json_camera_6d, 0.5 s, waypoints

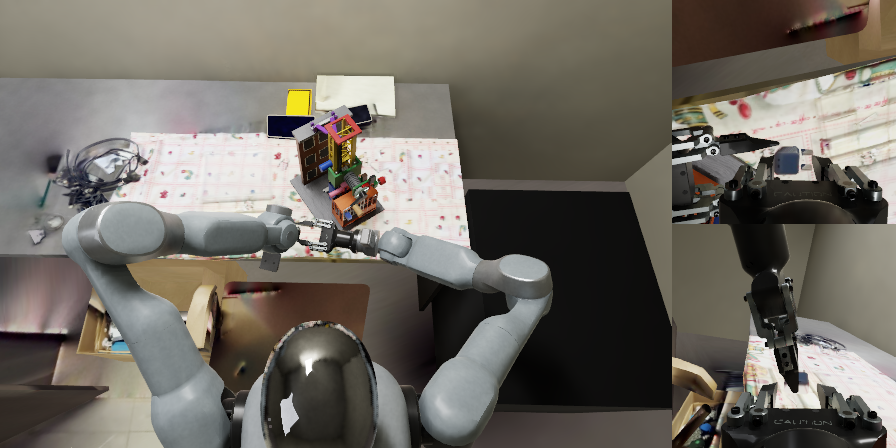R -118 22 1215, -96 -15 24, 21 -95 24, 45. L -144 19 1212, -3 0 100, -97 -22 -3, 41. Camera 1221, 0 -43 -90
{"right": {"position": [-0.118, 0.022, 1.215], "rotation": [-0.192, -0.280, -0.941, 0.206, -0.949, 0.240], "gripper": 0.045}, "left": {"position": [-0.144, 0.019, 1.212], "rotation": [-0.223, 0.975, -0.009, -0.974, -0.223, -0.029], "gripper": 0.041}}

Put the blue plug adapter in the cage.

{"right": {"position": [-0.130, 0.020, 1.217], "rotation": [-0.190, -0.280, -0.941, 0.205, -0.949, 0.240], "gripper": 0.044}, "left": {"position": [-0.144, 0.019, 1.212], "rotation": [-0.224, 0.975, -0.009, -0.974, -0.224, -0.029], "gripper": 0.000}}
